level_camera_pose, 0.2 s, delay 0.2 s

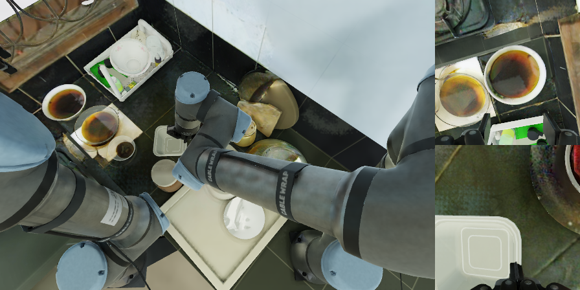R -113 702 300, -18 98 0, 98 18 2, 2. L -586 471 434, 4 100 8, -52 -5 85, 59. Camera 761, 0 93 37, 100 0 0
R472675325482598500598518502002 L354618359504600508448495585059

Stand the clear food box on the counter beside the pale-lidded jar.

R472677325481598500598519502036
